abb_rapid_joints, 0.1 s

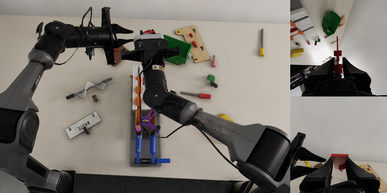R joints 56 104 -76 78 -47 -61, 413 32 299, 97 17 -15, 16 -98 -6, 26. L joints -9 102 -81 -68 54 -52, 431 90 264, 40 -79 -47, 85 12 52, 18. Camera -3 12 840, 38 3 -93, 5 -100 -1
T_ROB_R: MoveAbsJ [55.7,103.8,-76.4,78.0,-46.7,-60.9], vmax, fine, tool0;
T_ROB_R: g_MoveTo 25.5;
T_ROB_L: MoveAbsJ [-8.5,102.5,-80.9,-67.8,54.3,-52.3], vmax, fine, tool0;
T_ROB_L: g_MoveTo 18.0;

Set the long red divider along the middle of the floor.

T_ROB_R: MoveAbsJ [55.7,103.7,-76.3,78.0,-46.8,-60.9], vmax, fine, tool0;
T_ROB_R: g_MoveTo 11.7;
T_ROB_L: MoveAbsJ [-9.5,103.0,-81.2,-67.8,53.1,-53.0], vmax, fine, tool0;
T_ROB_L: g_MoveTo 17.5;
